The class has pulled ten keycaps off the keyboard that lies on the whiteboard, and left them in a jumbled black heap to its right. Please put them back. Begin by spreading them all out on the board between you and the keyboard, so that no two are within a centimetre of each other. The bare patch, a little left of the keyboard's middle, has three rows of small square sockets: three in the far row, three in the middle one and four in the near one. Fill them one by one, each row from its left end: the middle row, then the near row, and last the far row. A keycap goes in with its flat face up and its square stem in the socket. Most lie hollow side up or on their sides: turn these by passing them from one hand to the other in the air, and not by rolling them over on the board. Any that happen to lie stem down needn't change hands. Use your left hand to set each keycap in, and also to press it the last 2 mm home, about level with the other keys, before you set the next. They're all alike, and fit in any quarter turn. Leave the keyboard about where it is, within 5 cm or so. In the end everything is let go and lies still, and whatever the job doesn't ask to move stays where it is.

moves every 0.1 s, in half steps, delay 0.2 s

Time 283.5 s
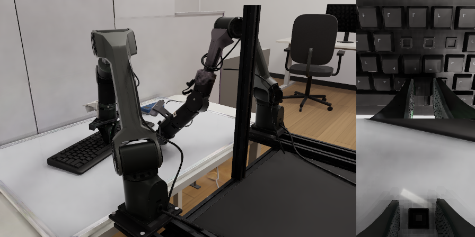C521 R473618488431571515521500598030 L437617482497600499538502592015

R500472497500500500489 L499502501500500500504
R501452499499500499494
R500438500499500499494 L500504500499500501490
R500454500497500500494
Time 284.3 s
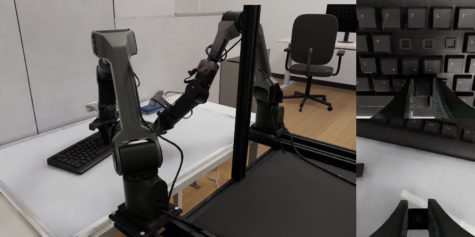C521 R473609489431571515522500598016 L437618482496600499539503592015

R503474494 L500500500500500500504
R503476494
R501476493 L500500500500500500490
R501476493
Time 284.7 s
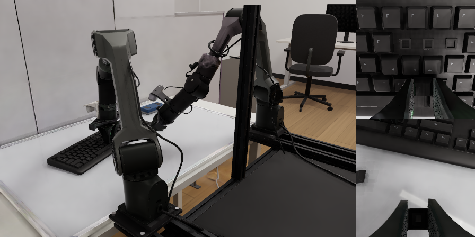C521 R473604489431571516522499597016 L437618482496600499539503592015

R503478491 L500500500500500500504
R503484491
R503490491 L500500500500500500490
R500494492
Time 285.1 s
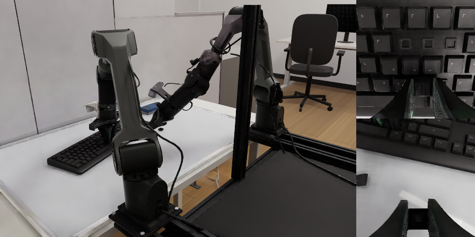C521 R473602489431571517523499597016 L437618482496600499539503592015

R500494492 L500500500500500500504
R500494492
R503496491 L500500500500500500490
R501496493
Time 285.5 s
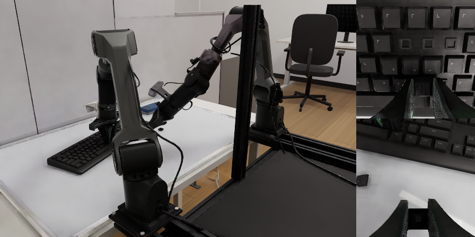C521 R473601489431571516522499597016 L437618482496600499539503592015

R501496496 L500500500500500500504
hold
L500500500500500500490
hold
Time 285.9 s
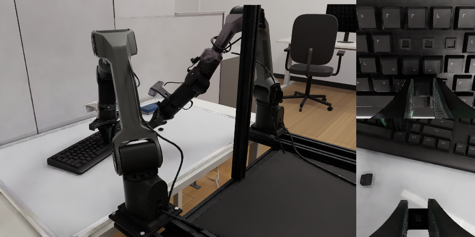C521 R473601488431571515522500598016 L437618482496600499539503592015

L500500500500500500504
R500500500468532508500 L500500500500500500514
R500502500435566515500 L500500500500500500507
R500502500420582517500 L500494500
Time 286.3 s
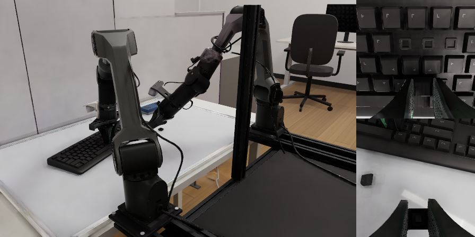C521 R473601488431571515523502597016 L437618482496600499539503592017

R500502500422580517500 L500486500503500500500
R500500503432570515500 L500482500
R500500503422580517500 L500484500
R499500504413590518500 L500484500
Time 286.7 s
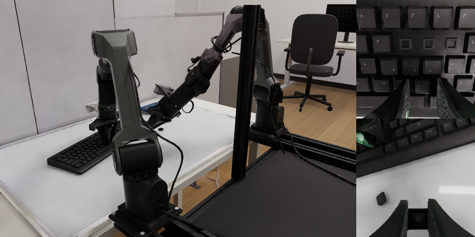C521 R474602488431571515557540572016 L437618482496600498539503592022

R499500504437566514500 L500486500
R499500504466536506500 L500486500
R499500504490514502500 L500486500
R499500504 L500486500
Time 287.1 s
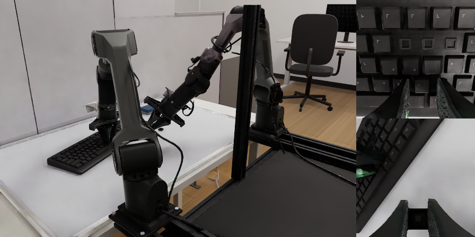C521 R475603486432572515573564523016 L437618482496600499539503592022

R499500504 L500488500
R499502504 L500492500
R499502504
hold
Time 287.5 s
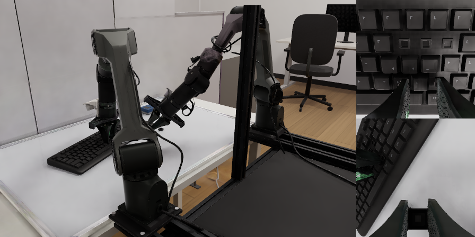C521 R475603486432572515573565519016 L437616483496600500539502592022

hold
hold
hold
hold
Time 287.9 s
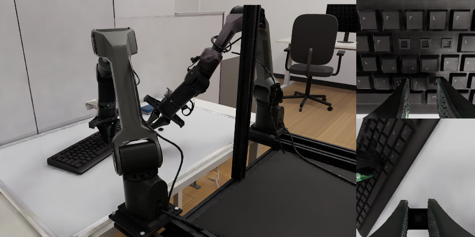C521 R475603486432571516573566518016 L437616483496600500539501592022

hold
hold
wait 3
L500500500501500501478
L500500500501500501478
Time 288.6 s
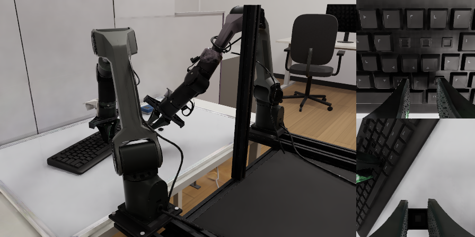C521 R475603487432572516573565518016 L437616482496600500539502592022

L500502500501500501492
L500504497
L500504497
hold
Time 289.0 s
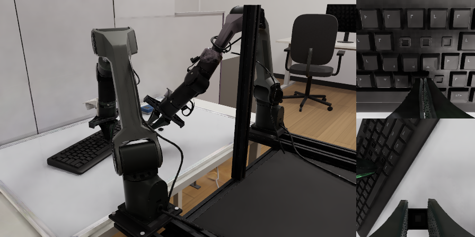C521 R475603487432572516573565518016 L437615482496600500539502592000

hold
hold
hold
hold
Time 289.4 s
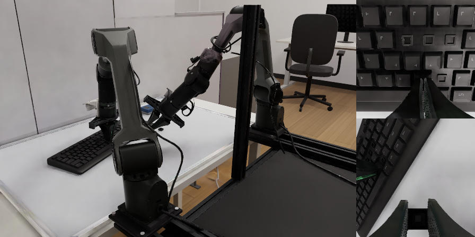C521 R475603487432572516573565518016 L437616482496600500539502592000

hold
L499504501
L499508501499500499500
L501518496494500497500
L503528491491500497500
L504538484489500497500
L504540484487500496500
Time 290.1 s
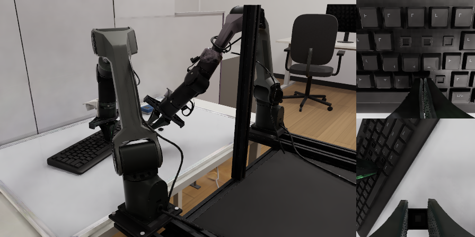C521 R475603487432572516573565518016 L437616482496600500539502592000

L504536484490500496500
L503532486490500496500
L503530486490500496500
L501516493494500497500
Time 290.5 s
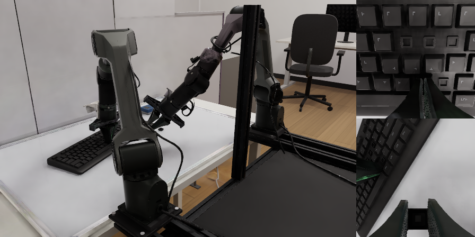C521 R475603487432572516573565518016 L437618482496600499539503592000

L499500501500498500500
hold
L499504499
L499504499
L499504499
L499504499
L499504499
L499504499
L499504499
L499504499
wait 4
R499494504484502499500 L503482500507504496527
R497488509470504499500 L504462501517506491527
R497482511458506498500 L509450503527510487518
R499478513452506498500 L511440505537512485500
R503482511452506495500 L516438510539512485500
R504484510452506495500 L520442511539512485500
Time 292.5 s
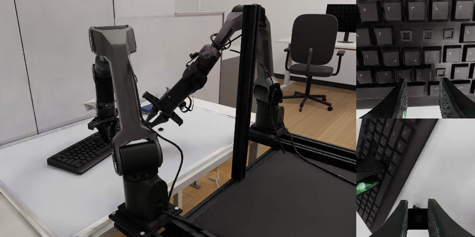C521 R474602487433573507574567506016 L438614481502600506541494591026

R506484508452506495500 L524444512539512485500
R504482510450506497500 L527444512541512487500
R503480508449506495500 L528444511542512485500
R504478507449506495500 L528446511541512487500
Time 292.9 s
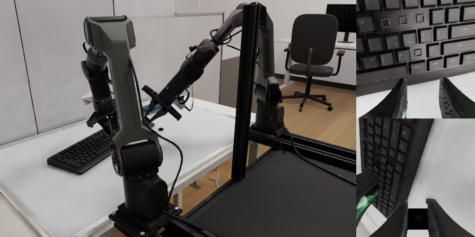C521 R473599490434575492575565486016 L442607483513596525544472586026

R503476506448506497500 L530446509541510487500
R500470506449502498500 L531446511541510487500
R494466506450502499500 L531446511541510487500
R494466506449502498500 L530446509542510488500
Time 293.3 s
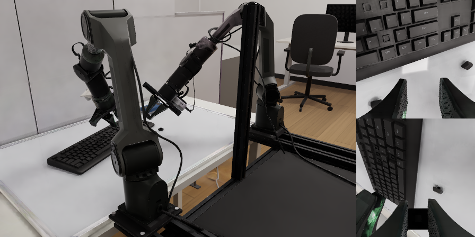C521 R474597491436573476576556467016 L448600485524587543544451575026

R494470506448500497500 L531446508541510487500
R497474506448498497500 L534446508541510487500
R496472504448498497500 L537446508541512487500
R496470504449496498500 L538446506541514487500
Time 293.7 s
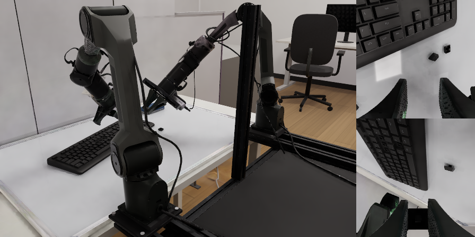C521 R472593493435565459575544451016 L452594488533574559542433561026

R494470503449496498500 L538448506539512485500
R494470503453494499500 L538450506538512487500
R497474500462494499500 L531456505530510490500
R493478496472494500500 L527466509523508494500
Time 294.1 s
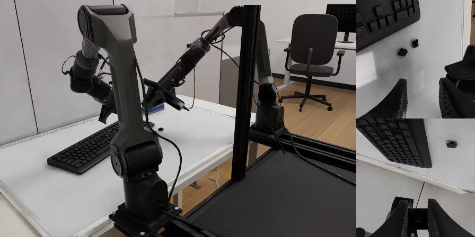C521 R471589494437554444576529442016 L457588490542558570538419545026

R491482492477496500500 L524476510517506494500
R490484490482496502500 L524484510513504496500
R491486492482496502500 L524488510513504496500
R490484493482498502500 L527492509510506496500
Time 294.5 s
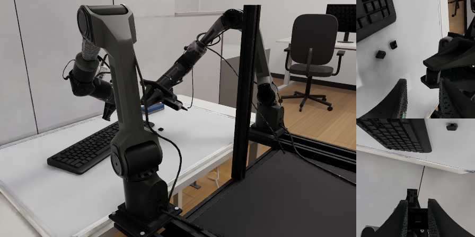C521 R470587494439546436578521441016 L460583493545549575536413535026

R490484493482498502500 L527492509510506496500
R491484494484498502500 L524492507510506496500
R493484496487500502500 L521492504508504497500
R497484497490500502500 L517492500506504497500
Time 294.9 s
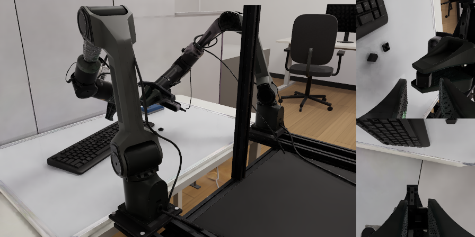C521 R468587493440543432579517441016 L462583495547545576534412531026

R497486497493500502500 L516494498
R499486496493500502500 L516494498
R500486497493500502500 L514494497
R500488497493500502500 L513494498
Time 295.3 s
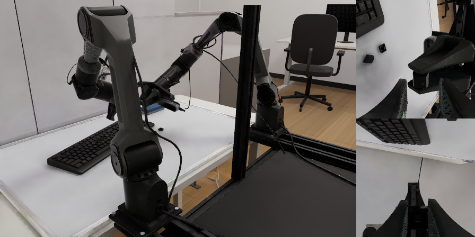C521 R468587493441542431579516441016 L463582495547544577534411530026

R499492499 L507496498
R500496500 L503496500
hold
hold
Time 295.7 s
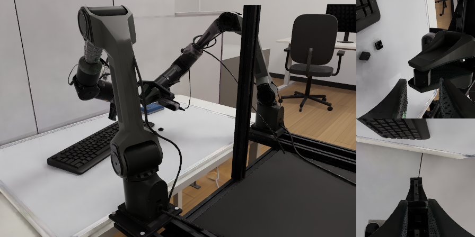C521 R468585493440539430579515441016 L464582495549542576533410529026

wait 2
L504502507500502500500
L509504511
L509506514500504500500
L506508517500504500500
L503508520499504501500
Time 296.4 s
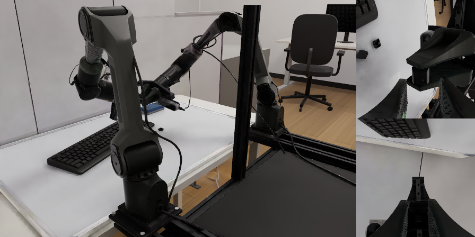C521 R468585493440539430579515441016 L466582495550542576533410528026

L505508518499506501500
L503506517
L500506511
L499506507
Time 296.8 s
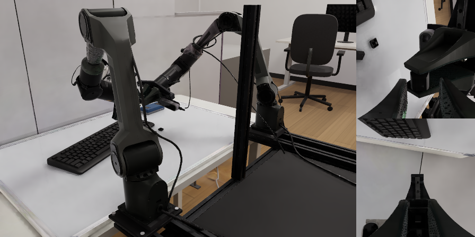C521 R468585493440539430579515441016 L467583498552542574534410527026

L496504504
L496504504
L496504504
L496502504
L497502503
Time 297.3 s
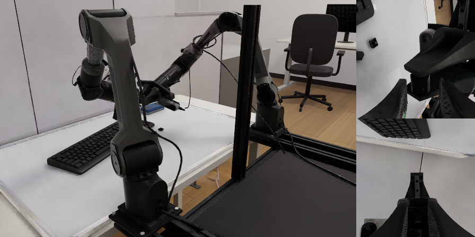C521 R468585493440539430579515441016 L468584498552542574534410527026

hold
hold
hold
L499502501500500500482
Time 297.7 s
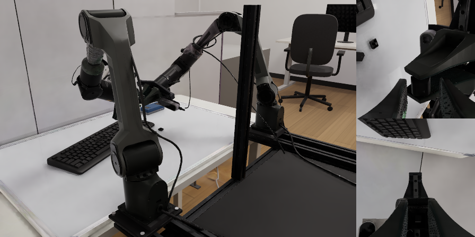C521 R468585493440539430579515441016 L468584499553543574534410527026

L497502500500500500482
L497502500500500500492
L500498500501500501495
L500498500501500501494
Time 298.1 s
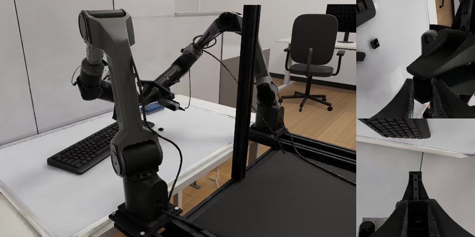C521 R468585493440539430579515441016 L467584499553543574534410528015

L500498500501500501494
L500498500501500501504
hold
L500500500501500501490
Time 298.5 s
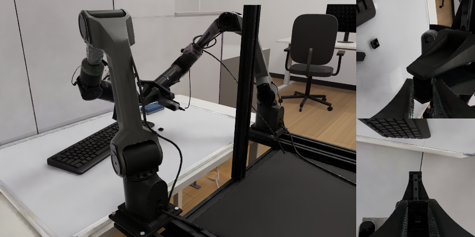C521 R468585493440539430579515441016 L467584499553543574534410528015

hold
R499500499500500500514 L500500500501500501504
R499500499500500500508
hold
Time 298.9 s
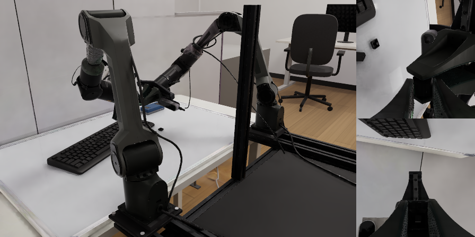C521 R468585493440539430579515441018 L467584499553543574535410527015

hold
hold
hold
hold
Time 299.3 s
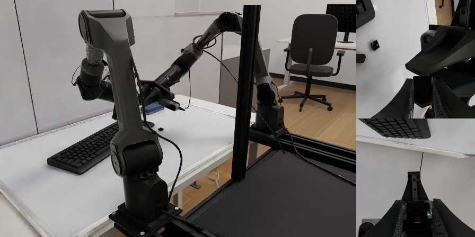C521 R468585493440539430579515441024 L467584499552543574536410526015

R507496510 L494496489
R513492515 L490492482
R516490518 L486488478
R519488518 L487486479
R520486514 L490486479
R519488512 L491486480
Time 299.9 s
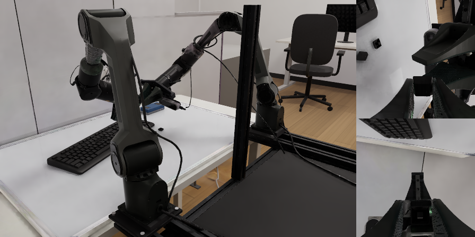C521 R469585495439539431578514440024 L466584497552543574535410528015

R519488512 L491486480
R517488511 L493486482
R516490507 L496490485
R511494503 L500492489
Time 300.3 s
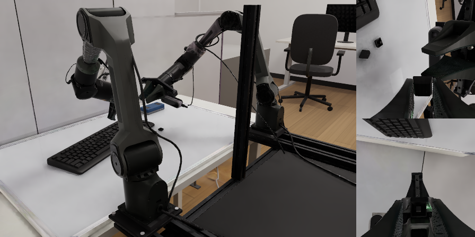C521 R470583497439539430578514440024 L464582495552543574535410528015

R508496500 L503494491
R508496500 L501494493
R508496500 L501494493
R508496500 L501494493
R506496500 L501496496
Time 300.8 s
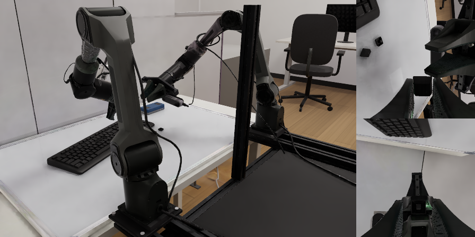C521 R471583498440539430578514440024 L464581494552543574535410528015

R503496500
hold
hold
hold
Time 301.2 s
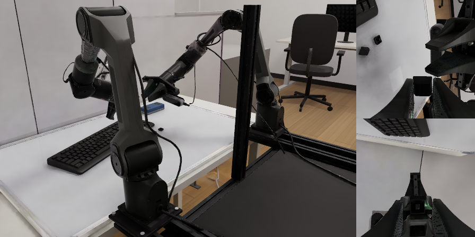C521 R472582498440539430579515441024 L464581493553543574535410527015

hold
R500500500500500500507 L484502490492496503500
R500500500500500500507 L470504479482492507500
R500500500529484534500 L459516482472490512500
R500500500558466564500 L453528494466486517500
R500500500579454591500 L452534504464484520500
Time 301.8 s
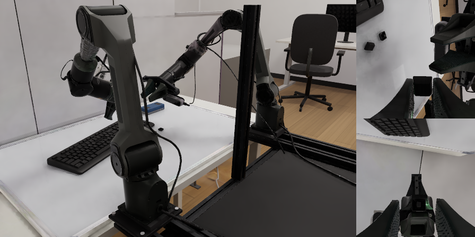C521 R472582498440539430579517441030 L462581491552547571535412532015

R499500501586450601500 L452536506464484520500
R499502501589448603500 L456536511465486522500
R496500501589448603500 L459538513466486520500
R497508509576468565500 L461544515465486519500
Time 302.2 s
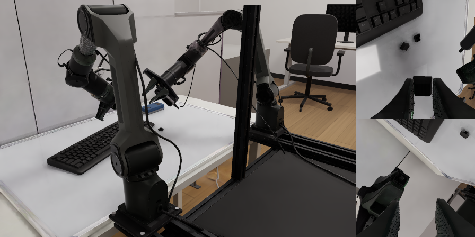C521 R472584499440539430569569479030 L455587488542565563540424552015

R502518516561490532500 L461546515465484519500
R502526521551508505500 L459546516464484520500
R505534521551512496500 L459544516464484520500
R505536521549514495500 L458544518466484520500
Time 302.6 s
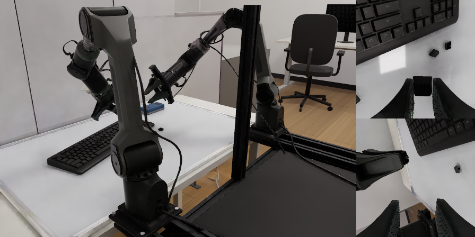C521 R471585503437545436542588520030 L450593488532580550543441568015

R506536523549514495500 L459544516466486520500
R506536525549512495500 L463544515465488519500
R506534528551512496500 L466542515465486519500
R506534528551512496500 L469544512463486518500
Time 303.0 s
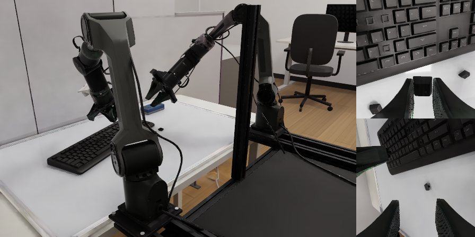C521 R473590507435561454547579539030 L443600488519592534542461582015

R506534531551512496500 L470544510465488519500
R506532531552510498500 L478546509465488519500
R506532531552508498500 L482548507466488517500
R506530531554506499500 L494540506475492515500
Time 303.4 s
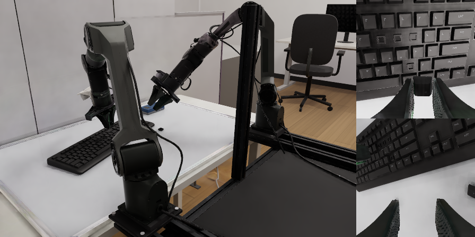C521 R475595511435572475551565556030 L437606487508599515539483591015

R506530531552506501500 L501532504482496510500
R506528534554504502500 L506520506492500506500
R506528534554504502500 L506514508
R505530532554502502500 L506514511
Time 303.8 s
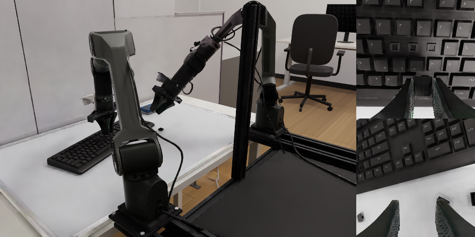C521 R477599515436577496553548570030 L436612486502600500535499594015

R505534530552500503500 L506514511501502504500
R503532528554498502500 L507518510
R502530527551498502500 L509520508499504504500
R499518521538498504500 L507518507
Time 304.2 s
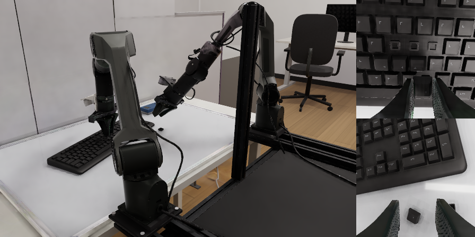C521 R478603520436575517554527580030 L437612486501600499535501594015

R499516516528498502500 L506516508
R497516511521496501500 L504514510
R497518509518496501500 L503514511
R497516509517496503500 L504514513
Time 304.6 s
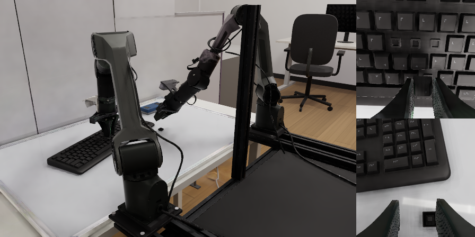C521 R479607523436571530553512584030 L437613485500600497536503593014

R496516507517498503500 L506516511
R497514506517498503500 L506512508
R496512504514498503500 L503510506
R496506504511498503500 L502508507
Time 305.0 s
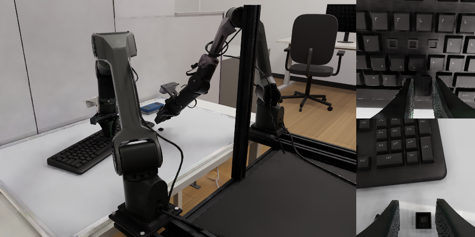C521 R480609524436569533552507585030 L438614485500600497536502593014

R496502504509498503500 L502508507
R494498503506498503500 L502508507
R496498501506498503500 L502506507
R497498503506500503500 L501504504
